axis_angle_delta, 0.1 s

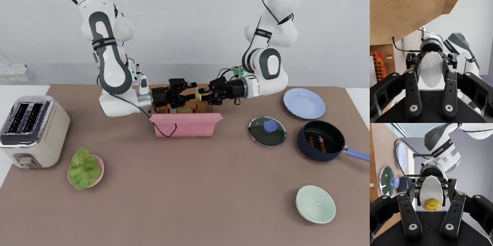R 429 13 241, -25 97 -1, -1 0 100, 60. L 450 37 241, 24 -97 0, 0 0 100, 42. Camera 1052 -32 900, -58 1 -81, 0 100 2

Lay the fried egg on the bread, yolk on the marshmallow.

right position: 0.0 0.2 0.0; rotation: -0.69 0.72 0.05 0.7; gripper: 2.0
left position: 0.1 -0.1 0.0; gripper: 0.2
